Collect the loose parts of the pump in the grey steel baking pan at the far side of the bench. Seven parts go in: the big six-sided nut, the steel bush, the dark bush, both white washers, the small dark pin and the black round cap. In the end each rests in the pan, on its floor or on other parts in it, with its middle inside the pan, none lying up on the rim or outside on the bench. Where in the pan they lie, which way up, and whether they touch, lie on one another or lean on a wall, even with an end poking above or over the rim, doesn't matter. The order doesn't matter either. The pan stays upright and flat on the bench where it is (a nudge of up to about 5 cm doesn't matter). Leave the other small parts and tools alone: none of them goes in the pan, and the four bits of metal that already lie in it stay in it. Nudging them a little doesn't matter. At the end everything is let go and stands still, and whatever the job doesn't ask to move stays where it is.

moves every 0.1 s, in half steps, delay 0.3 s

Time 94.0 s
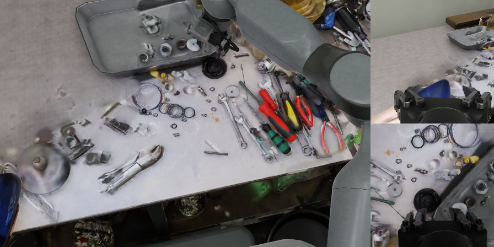C570 R516776397498600508419493559049e576673323 L380732280511554583599503485089e412701142

R538532454492518499500e530492488
R525526477498506500500
R509510493
R504504497
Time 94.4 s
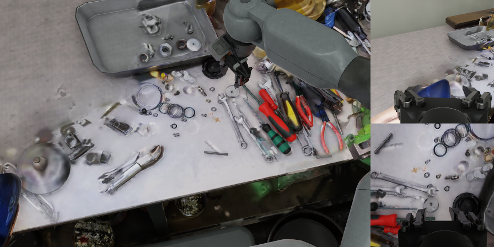C570 R529783381500600499438501578049e590672319 L380732280511554583599503485089e412701142

hold
hold
R500512498
R498522500
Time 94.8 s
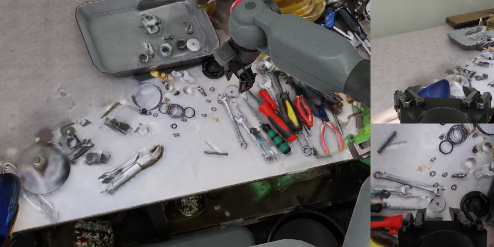C570 R531785379500600498439501579049e592673318 L380732280511554583599503485089e412701142

R500532500
R500534500
R500530498
R500524498
R500516500
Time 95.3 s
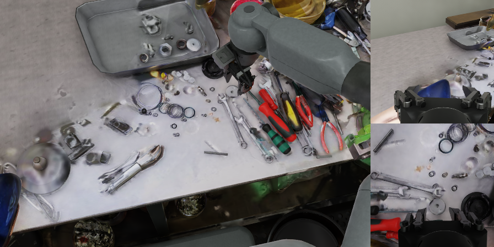C570 R530789379499600498439501580049e591674319 L380732280511554583599503485089e412701142

R502512500
R500506500
R500504500e494494501
R500504500e494494501
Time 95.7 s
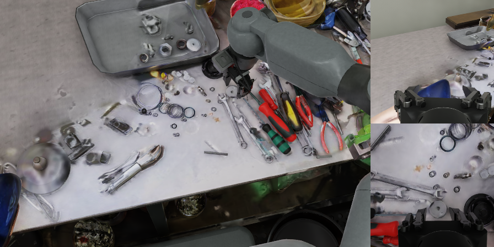C570 R530793379500600498439501580049e590676319 L380732280511554583599503485089e412701142

R502504500
R502504500
R502504500
R502504500
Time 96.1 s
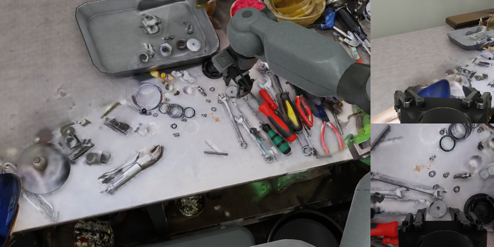C570 R530793379500600498440501580049e590675319 L380732280511554583599503485089e412701142

R500504500
R502504500
R502504500
R502504500
R502504500
R500504500
R500504500500500500460
R502502500500500500460
R502502500500500500462
R502502500500500498464
R500500500500500498464
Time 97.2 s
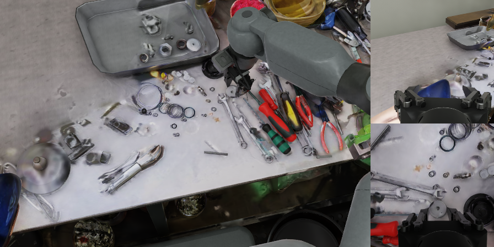C570 R530793379500600498439501580038e590675319 L380732280511554583599503485089e412701142

R500498498500500500464
hold
hold
hold
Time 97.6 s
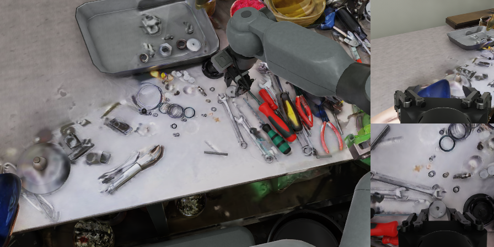C570 R530793379500600498439501580037e590675319 L380732280511554583599503485089e412701142

hold
R502486502
R499474504
R487448521504496501490
R477428535510492503490
R455422567515488506490
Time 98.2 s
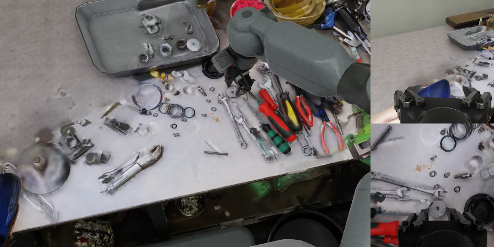C570 R531792379500600498439502580037e590674319 L380732280511554583599503485089e412701142

R440426589517484506490
R430448604520484505490
R426468607519484507490
R429498598515484506490
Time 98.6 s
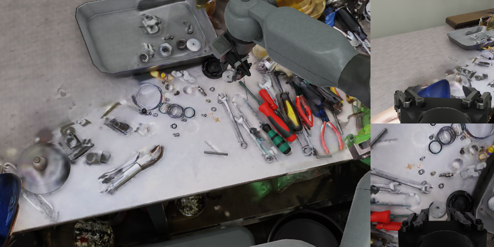C570 R525780388498600504434495575037e587671320 L380732280511554583599503485089e412701142

R436520587514486504490e411534519
R449540564512490504490
R464552548510492501490
R481556526508492501490
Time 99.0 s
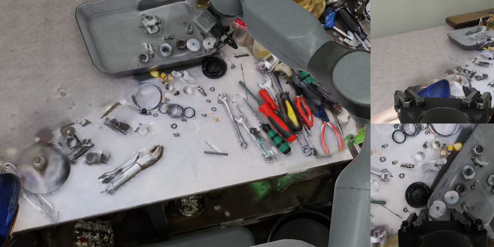C570 R511775411491598518425482564037e572673324 L380732280511554583599503485089e412701142

R486550512506494501490
R494536501
R496522499
R498510502
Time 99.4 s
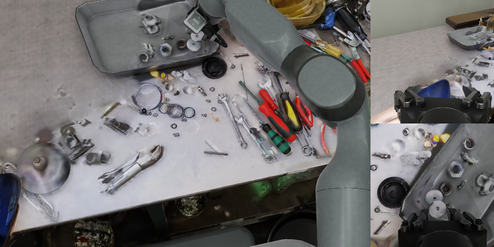C570 R506784418489597523423477559037e563679325 L380732280511554583599503485089e412701142

R498504502
hold
hold
hold
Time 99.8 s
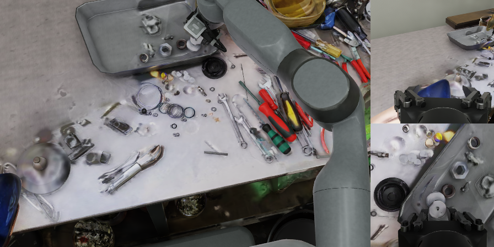C570 R506788418489597523422477558037e562682325 L380732280511554583599503485089e412701142

R498500500500500500514
R498498500500500500514
R500498500500500500512
R500498500500500500505
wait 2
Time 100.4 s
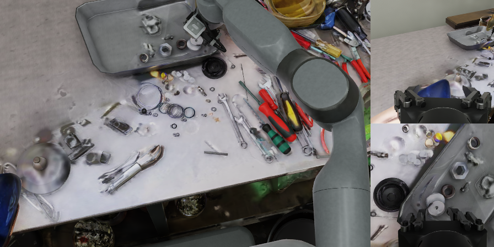C570 R505788418489597523422477558047e562682325 L380732280511554583599503485089e412701142

hold
R502486498500500500535
R502474498500500500535
R507458491502486496524
R512452483507470493507
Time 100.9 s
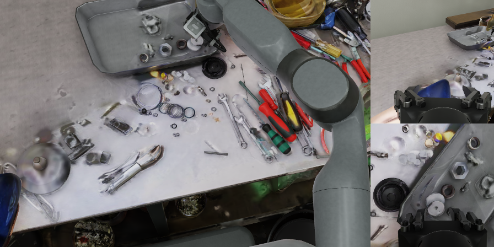C570 R505788418489597523422477558055e563681325 L380732280511554583599503485089e412701142

R522454473509458489500
R531460464510454487500
R534472454510450485500
R537482446510448485500
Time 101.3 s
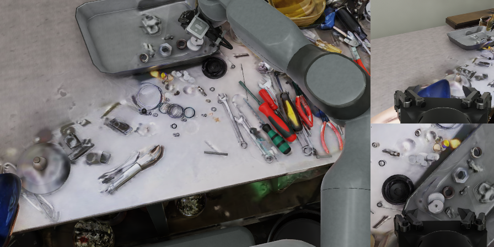C570 R506780414489596524413479545083e568675324 L380732280511554583599503485089e412701142

R537496444508448485500
R537506448508450485500
R532518456508454487500
R525528459507458489500
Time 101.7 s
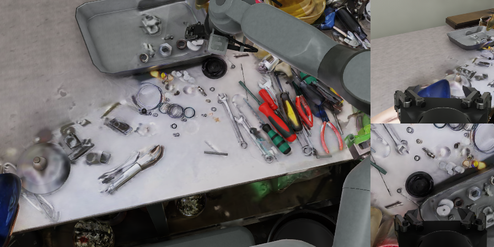C570 R513776405490595528401487508083e580666321 L380732280511554583599503485089e412701142

R520534470506464489500
R515536478505468491500
R507532489503482494500e492492501
R508532487498494498500e483490504
